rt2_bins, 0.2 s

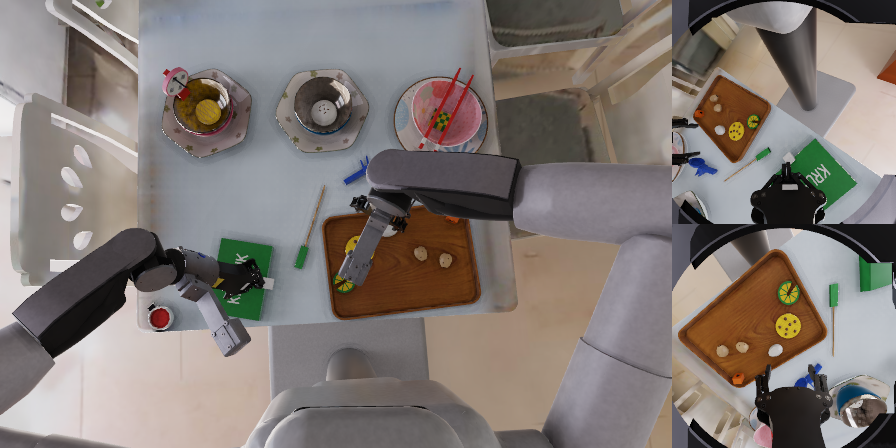R 353 -63 94, 1 1 -100, 52 85 1, 70. L 242 170 77, -11 -48 -87, -56 75 -35, 0. Camera 201 25 1012, 15 -1 -99, -6 -100 0

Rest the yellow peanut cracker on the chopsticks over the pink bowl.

0 104 144 115 128 128 129 0 128 128 128 128 128 128 255
